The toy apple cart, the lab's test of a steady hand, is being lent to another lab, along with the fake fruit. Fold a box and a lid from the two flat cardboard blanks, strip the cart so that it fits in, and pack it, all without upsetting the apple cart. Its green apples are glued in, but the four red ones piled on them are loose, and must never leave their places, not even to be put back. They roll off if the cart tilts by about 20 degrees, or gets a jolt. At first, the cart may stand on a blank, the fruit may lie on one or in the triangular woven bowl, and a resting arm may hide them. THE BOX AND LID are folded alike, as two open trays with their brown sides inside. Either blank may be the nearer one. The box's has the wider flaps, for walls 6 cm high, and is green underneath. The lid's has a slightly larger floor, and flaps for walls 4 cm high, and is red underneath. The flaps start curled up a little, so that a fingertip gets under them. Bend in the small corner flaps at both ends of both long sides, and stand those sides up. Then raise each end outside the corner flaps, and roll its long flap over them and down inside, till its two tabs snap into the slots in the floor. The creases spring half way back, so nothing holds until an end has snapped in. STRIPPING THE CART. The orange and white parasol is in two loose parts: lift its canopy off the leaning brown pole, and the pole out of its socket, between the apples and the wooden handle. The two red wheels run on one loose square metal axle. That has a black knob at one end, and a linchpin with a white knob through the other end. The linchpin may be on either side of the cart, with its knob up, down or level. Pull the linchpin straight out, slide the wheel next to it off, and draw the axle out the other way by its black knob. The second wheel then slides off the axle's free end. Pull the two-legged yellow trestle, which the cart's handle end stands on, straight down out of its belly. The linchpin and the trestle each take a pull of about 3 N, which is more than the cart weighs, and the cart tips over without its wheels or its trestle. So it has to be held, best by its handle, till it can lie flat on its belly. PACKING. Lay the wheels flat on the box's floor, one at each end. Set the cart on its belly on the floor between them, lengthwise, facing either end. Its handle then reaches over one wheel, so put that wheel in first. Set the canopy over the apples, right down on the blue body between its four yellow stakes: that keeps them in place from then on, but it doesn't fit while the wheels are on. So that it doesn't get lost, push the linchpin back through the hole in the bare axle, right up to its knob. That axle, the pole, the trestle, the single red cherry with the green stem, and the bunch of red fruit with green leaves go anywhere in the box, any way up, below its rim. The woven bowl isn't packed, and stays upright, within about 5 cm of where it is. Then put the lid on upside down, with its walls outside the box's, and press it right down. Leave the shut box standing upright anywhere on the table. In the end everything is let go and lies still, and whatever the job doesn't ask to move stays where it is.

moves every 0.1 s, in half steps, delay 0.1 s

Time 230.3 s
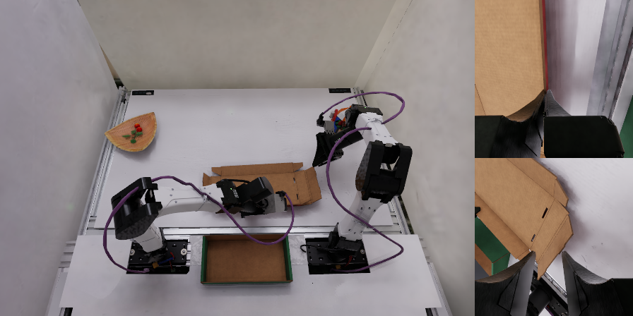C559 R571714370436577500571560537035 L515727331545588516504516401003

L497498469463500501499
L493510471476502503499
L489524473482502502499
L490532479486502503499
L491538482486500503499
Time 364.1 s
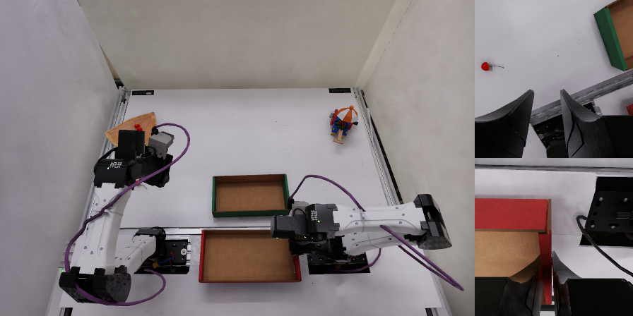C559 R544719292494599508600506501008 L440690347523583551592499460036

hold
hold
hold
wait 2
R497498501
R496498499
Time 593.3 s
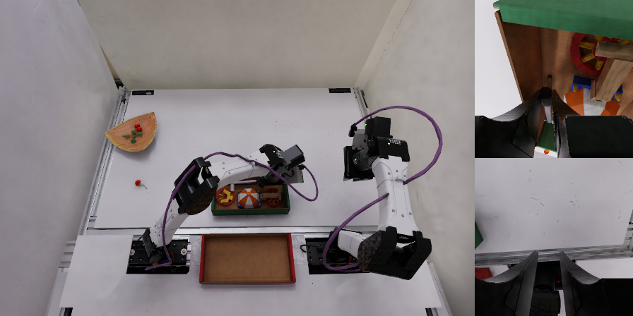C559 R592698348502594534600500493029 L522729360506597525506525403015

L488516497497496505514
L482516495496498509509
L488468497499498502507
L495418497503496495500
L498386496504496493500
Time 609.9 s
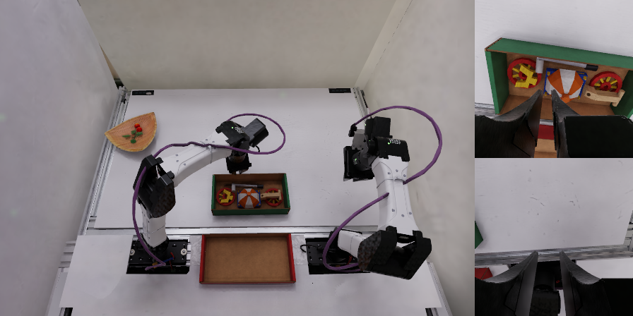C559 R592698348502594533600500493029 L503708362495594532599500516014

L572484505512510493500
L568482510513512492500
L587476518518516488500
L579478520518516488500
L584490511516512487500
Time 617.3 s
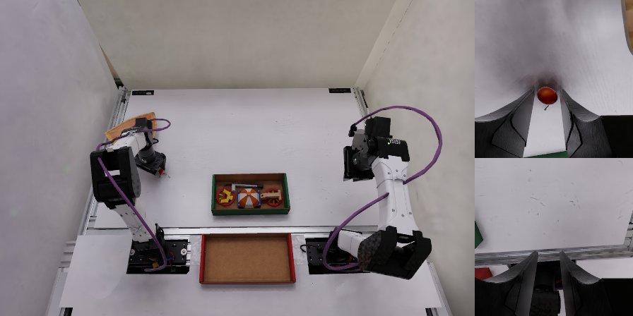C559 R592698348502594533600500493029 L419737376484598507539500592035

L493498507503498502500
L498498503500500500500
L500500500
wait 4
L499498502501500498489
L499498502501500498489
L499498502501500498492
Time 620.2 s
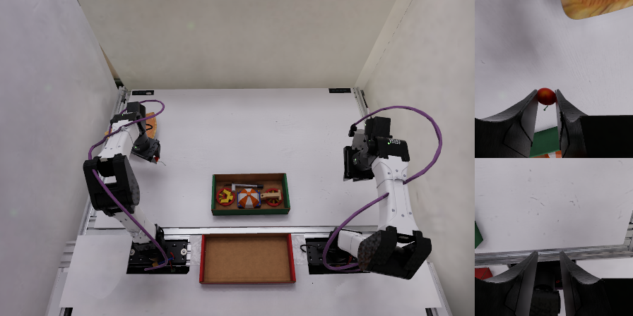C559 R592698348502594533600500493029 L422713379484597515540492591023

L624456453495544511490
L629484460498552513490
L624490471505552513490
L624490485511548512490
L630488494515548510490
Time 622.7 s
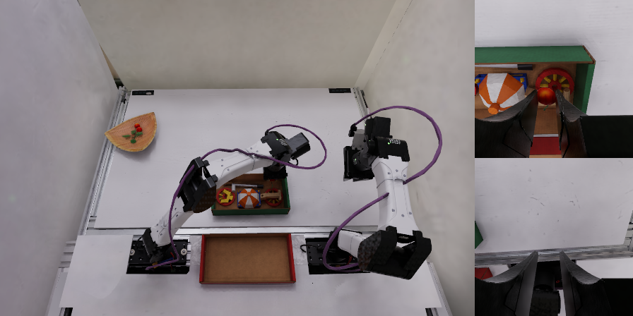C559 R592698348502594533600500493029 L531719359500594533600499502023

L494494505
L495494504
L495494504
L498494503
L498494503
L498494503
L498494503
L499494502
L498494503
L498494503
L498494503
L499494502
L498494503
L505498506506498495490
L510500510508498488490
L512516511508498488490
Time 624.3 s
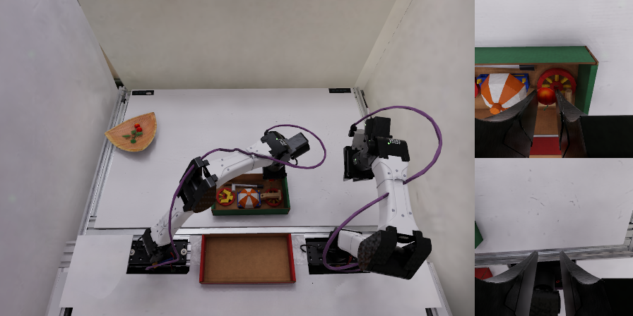C559 R592698348502594533600500493029 L530721359498595532600501502023

L517518514510498485490
L522522515510498485490
L513542513509498494490
L507544512507498497490
L507552512
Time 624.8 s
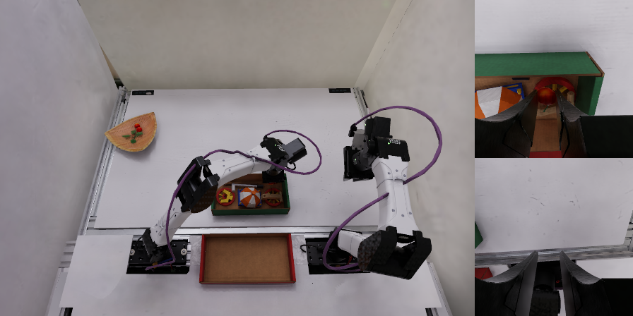C559 R592698348502594533600500493029 L531727359503594533600497502023

L503544509
L501534506
L498526506
L498524506
L493524503501498506514
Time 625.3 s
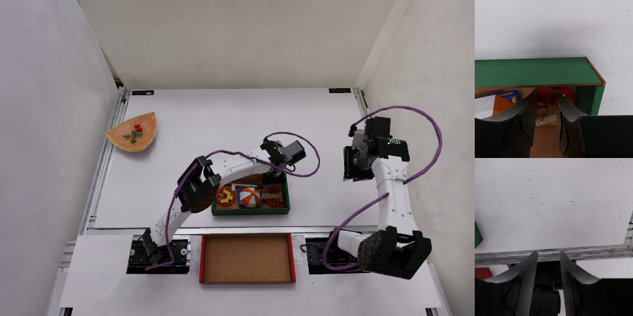C559 R592698348502594533600500493029 L532729360504594534600495502022

L487526501500498510511
L488524499502500508509
L492516502501500506500
L503458499507498497500
L517404500512496486500
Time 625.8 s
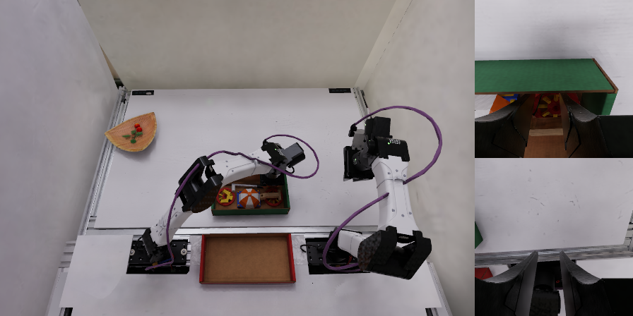C559 R592698348502594533600500493029 L530732359501595532600499502033

L517378500512496486500
L519358501514498483500
L510378500511498491500
L498410496504498501500
L468428497506498502500
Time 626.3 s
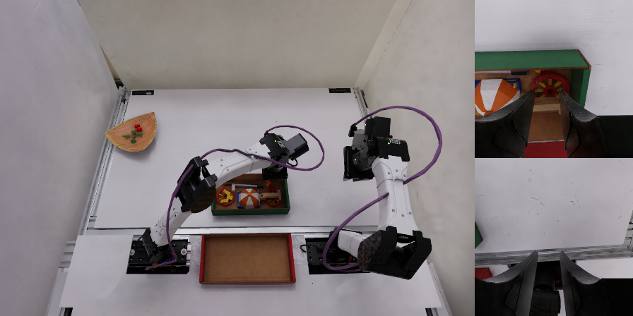C559 R592698348502594533600500493029 L532717360505594534600494502033

L442442499504496501500
L417454497504498501500
L429438508509498494500
L435426521515496486500
L442432526514496483500
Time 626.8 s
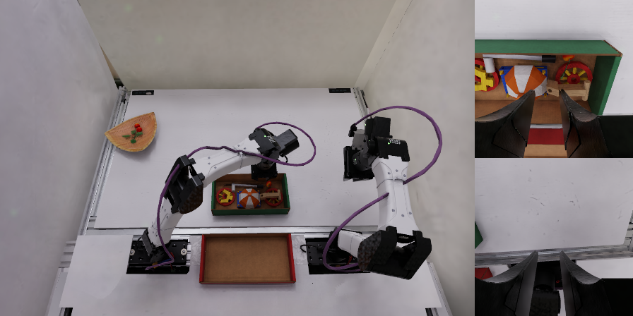C559 R592698348502594533600500493029 L519711359500594533600498504033

L428448524512496486500
L444458522511498488500
L446460526511498488500
L446460526512498486500
L434462530511498488500
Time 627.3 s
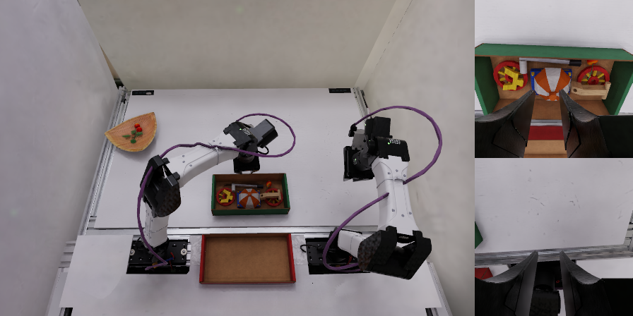C559 R592698348502594533600500493029 L505707362501594535600497508033

L452464525511498488500
L453462531512498489500
L453466531512500489500
L436470534511498491500
L448470530511498491500
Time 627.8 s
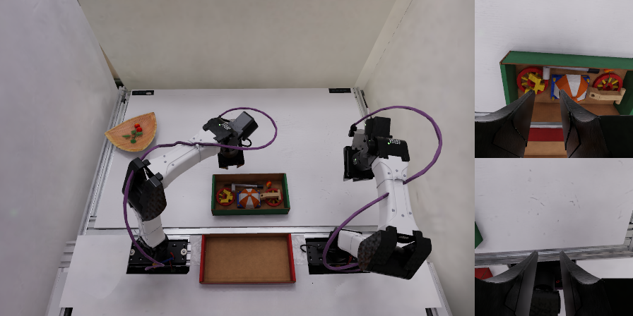C559 R592698348502594533600500493029 L491705367500593536599495512033

L450466534514498490500
L452468535514498490500
L437472539513496492500
L449472536513496492500
L451472537514498493500
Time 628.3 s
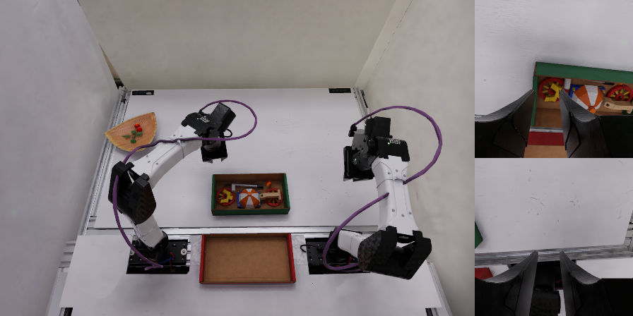C559 R592698348502594533600500493029 L477703373498593537598494519033

L454472539514498493500
L439474548516496494500
L450474541516496494500
L451478544515498496500
L456480547515500496500
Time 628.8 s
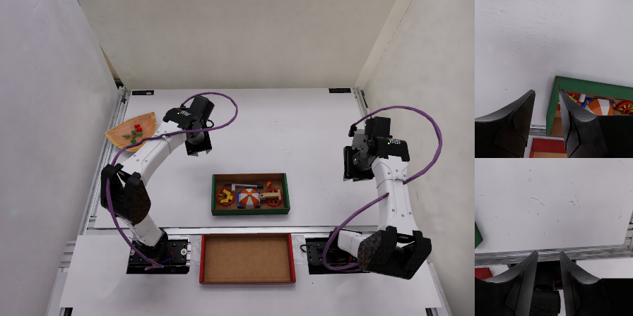C559 R592698348502594533600500493029 L465702379497592539597494523033

L443484558515498496500
L454486551514496497500
L457484556514498497500
L460484560516500498500
L448482573517498497500
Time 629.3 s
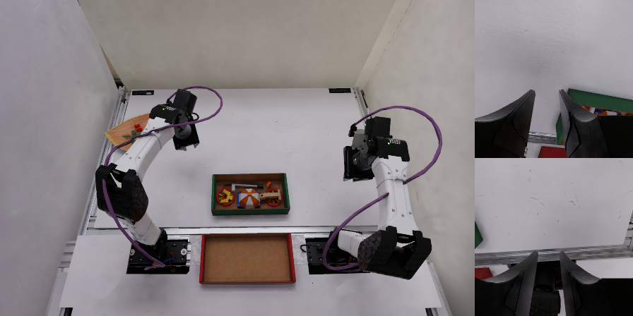C559 R592698348502594533600500493029 L454702385495591541596493526033

L453480572518498498500
L453476572520498499500
L454476571520500499500
L441476576519500501500
L452478567519500501500
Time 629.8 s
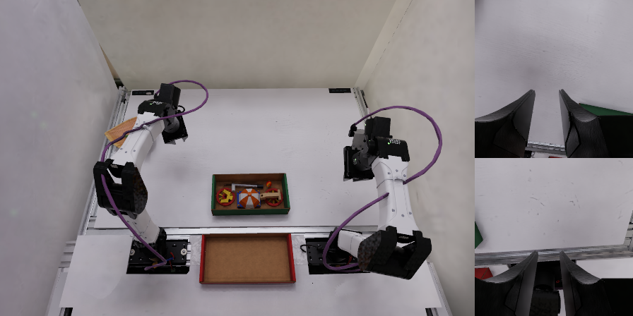C559 R592698348502594533600500493029 L441702393492590543595493531033

L451478568519500501500
L451478568518502502500
L437476578519502504500
L448476569519500504500
L448478566519502504500
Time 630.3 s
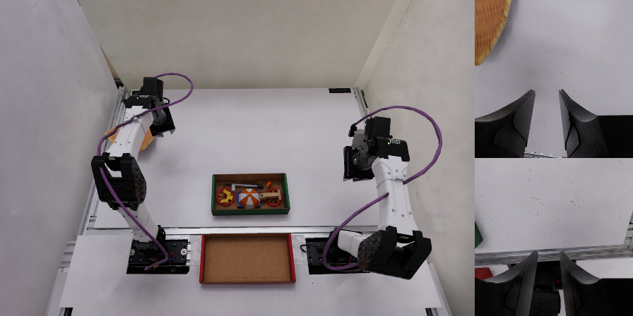C559 R592698348502594533600500493029 L430702401489588545594494534033

L448476566519504504500
L434474579521504505500
L447476568518502505500
L445478567520502506500
L447478568519502508500
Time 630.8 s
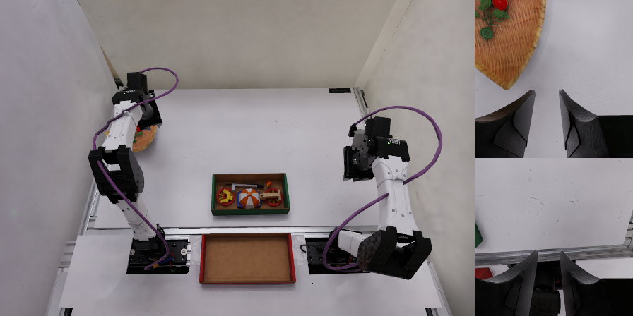C559 R592698348502594533600500493029 L417702408486587547594496535033

L433476578522500507500
L441476569520500506500
L440482563519498508500
L440486560517496511500
L428486570520494513500
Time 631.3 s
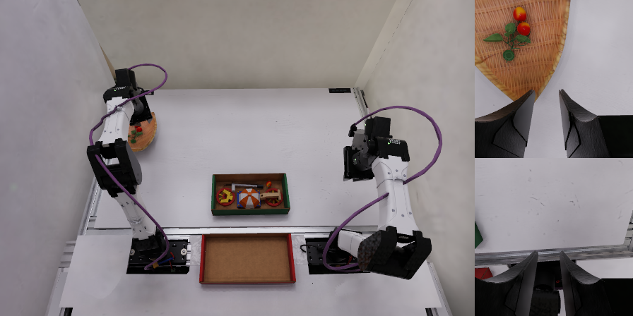C559 R592698348502594533600500493029 L406703415482585549593498537033

L435488564518492512500
L433500563516496508500
L436506565515500506500
L437508571517502504500
L450506560515504503500
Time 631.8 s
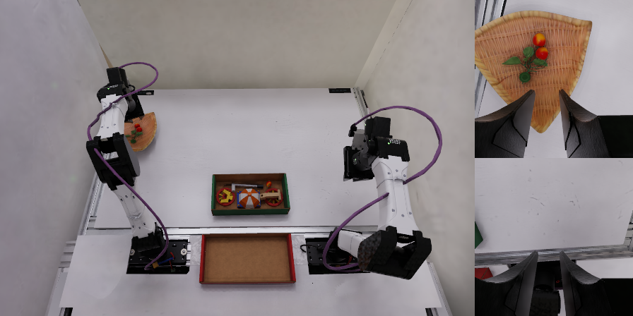C559 R592698348502594533600500493029 L393708423477584550592501540033

L461504551515504503500
L473498547517506504500
L476494549518506502500
L477492548518504502500
L482486544518502502500
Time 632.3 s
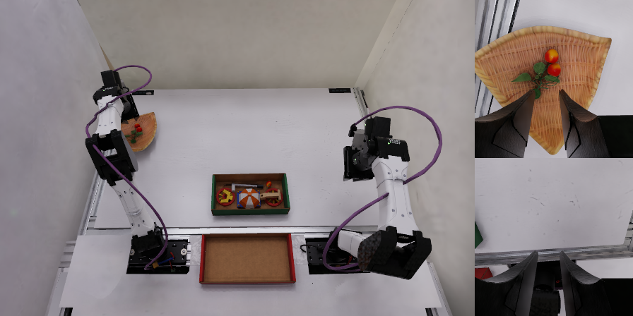C559 R592698348502594533600500493029 L388714426478584550592501539033

L489480538517502504500
L495474535517502504500
L496474534517502504500
L497480529513502502500
L499484526512502501500
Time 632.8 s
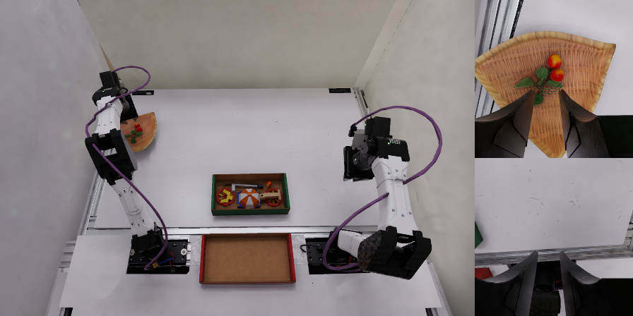C559 R592698348502594533600500493029 L386714426478584550592501540033

L501490520509502501500
L500494517507502500500
L503498514506502499500
L505502511
L503502509
L502502511
L502494516507502500500
L500490517507502500500
L500490517507502500500
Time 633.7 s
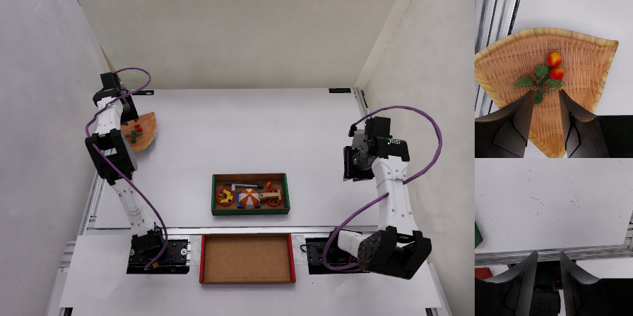C559 R592698348502594533600500493029 L387716425479585549592500539033

L500490517507502500500
L500490517507502500500
L500490517509502501500
L499490519509502501500
L498490518508502503500
L499490516506502502500
L499490516506500502500
L499490516506500502500
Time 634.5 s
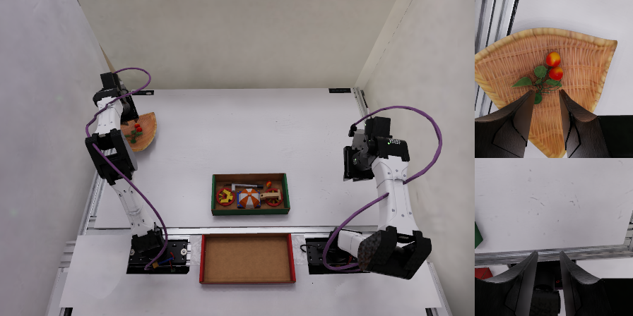C559 R592698348502594533600500493029 L387716426479585549592500539033

L500490514506500502500
L500490514506500502500
L500490514506500502500
L500490514506500502500
L500490514506500502500
L500490514506500502500
L499490512506500502500
L499492512506500502500
L502494508
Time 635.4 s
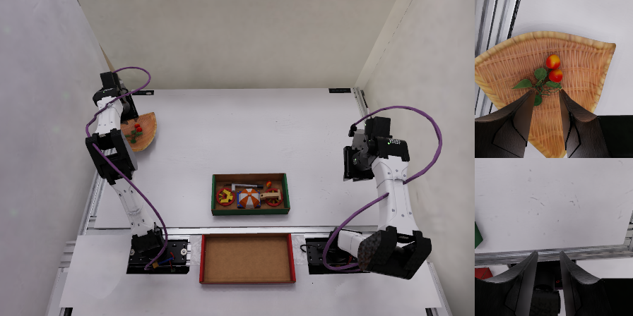C559 R592698348502594533600500493029 L387715427479584550592500539033

L501494506
L501496506
L502496504
L502496504
L502496504
L502496504
L502496504
L502496504
L502496504
L502496504
L502496504
L503498502
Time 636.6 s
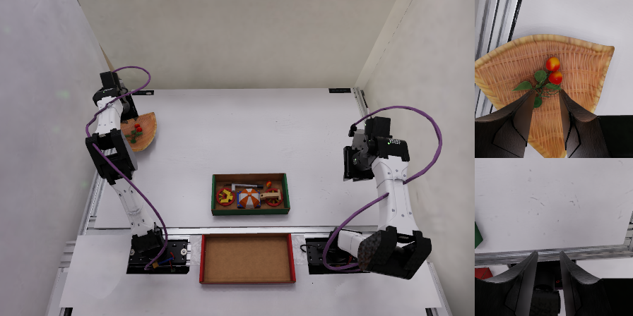C559 R592698348502594533600500493029 L387715428479583551592500539033

hold
hold
hold
hold
L502512508501514503500
L499526519503528507500
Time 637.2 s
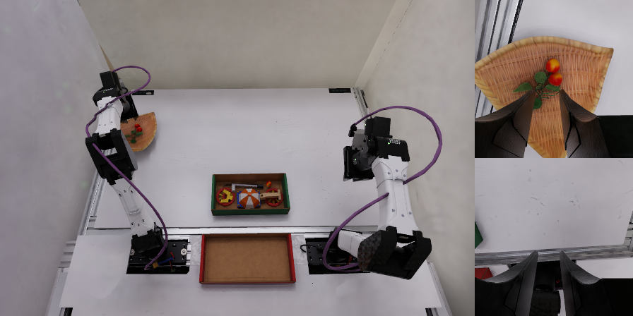C559 R592698348502594533600500493029 L386715428478583552592500539033

L500542522502540508500
L503562521499546509500
L502574518496546507500
L499576516496542507500
L494562523498530506500
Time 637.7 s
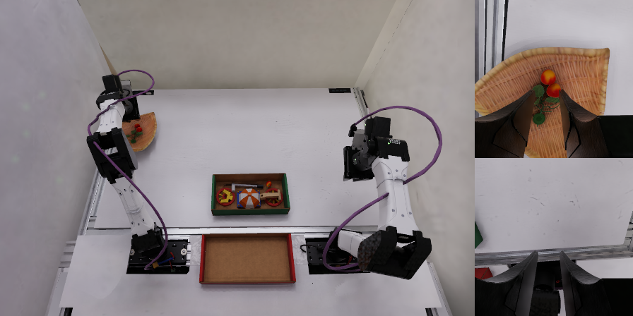C559 R592698348502594533600500493029 L388722433487581557599504516033

L491546528504518505500
L490528525505510503500
L490520522504504501500
L491516520
L493510517
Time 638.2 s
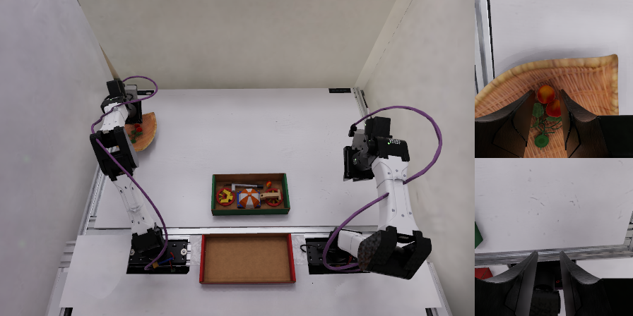C559 R592698348502594533600500493029 L387729436490581558599506509033

L494506513
L496502507
L496498507
L497504501500502500500
L498508496
L500512493497502498500
L499518487495502497500
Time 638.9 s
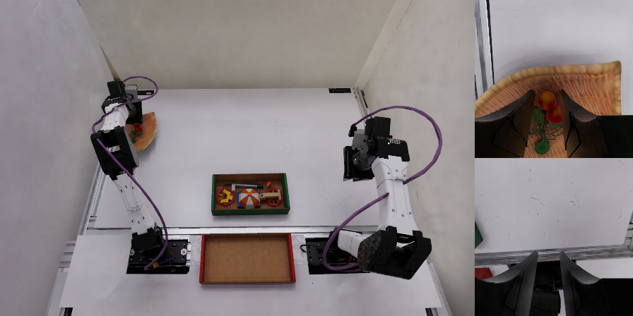C559 R592698348502594533600500493029 L387730437489580559599506509033

L500522483492502497500
L502528479491504496500
L502528479491502496500
L502526479491502496500
L501524481492502494500
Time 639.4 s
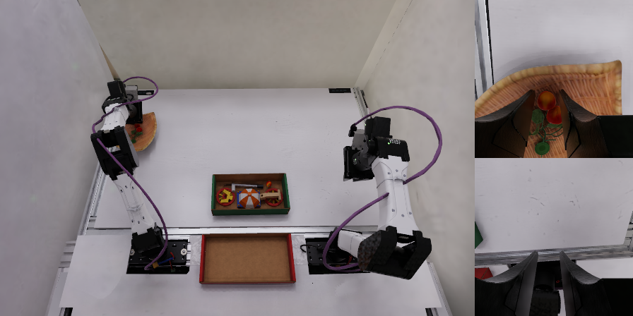C559 R592698348502594533600500493029 L387730436490581558599507509033

L501522481492502494500
L501522481492502494500
L501522481491502496500
L498522482491502496500
L499522480491502496500
L498522482492500497500
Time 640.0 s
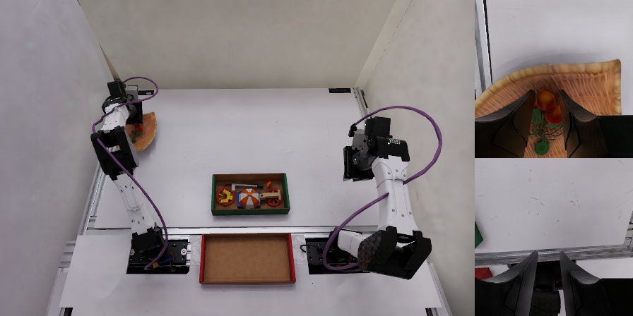C559 R592698348502594533600500493029 L387730436490581558599506508033

L498522482492500497500
L500522483492500497500
L498520484493500496500
L498520484493500496500
L498520484493500496500
L498520484493500496500
L498518484493500496500
L498520484493500496500
L498518484492500497500
L498520484492500497500
L498520484492500497500
L498518484492500497500
L498518484492500497500
L498518484492500497500
L497518486494500498500
L497518486494500498500
L497518486495500497500
L496516488
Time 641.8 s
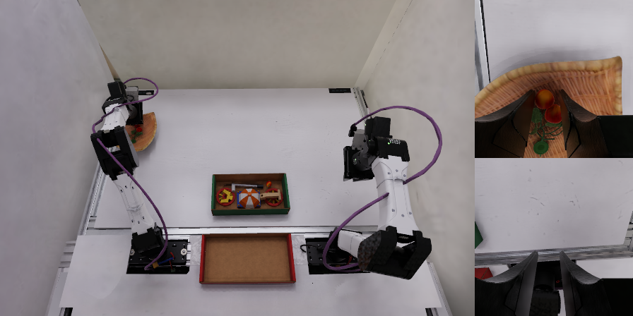C559 R592698348502594533600500493029 L387731435491582557600506508033

L497512491
L497512491
L498512492
L498512492
L498512492
L498512492
L498510492
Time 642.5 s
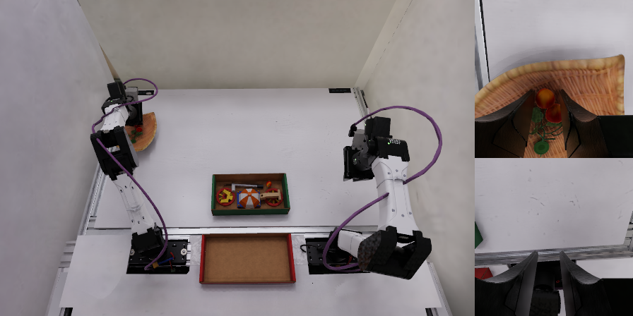C559 R592698348502594533600500493029 L387732435491582557600505508033

L500510493
L502510494
L502510494
L502510494
L502510494
L502510494
L502510494
L502510494
L502508494
L502508494
L502508494
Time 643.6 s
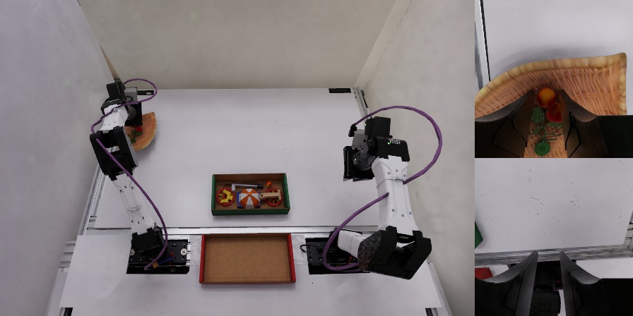C559 R592698348502594533600500493029 L387732435492582557600505508033

L502508494
L502508494
L503508492
L502508494
L502508494
L503508492
L503508492
L503508492
L503508492
L503508492
L503506492
L503506492
L503506492
L503506492
L503506492
L503506492
L503506492
L503506492
L503506492
L503506492
L503506492
L504506493
L503506495
L503506495
L502504497
L502504497
L502504497
L502504497
L502504497
L502504497
L502504497
L502504497
L502504497
L502504497497500501491
L502504497497500501491
L501504498497500501494
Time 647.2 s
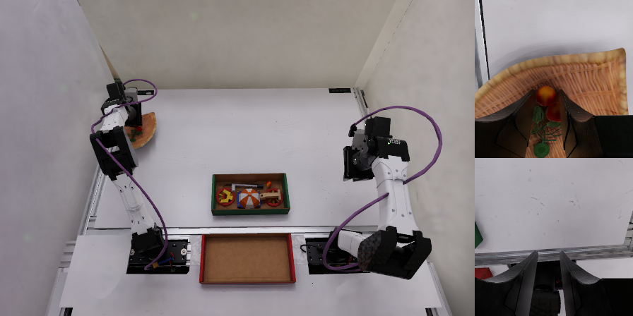C559 R592698348502594533600500493029 L387732434492583556600504508024

hold
hold
hold
L501500503502500501489
L499500504502500501489
